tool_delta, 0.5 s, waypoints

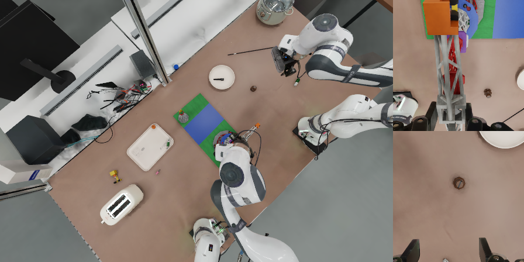R 469 832 472, 10 99 9, -30 -6 95, 68. L 221 763 62, 35 87 34, -67 -2 74, 31. Camera 1181, 0 99 14, 100 0 0

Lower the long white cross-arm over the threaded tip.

R500500500500500501500 L504499501501500501469
